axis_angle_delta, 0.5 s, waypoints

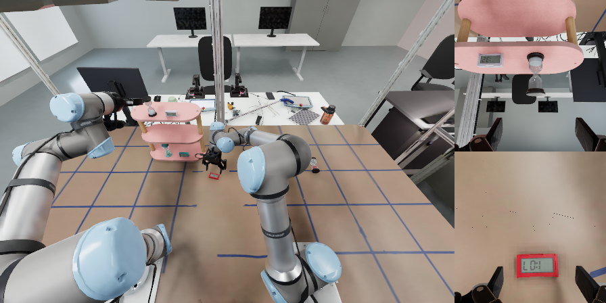R 510 38 51, -29 11 -95, 30 95 2, 88. L 559 374 518, 88 -5 -47, 6 100 0, 88. Camera -123 -47 917, 68 0 -73, 0 -100 0

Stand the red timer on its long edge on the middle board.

right position: 0.0 -0.1 -1.8; rotation: -0.75 0.41 0.52 1.1; gripper: 8.7
left position: 0.0 0.0 0.0; rotation: -0.80 0.46 0.39 0.1
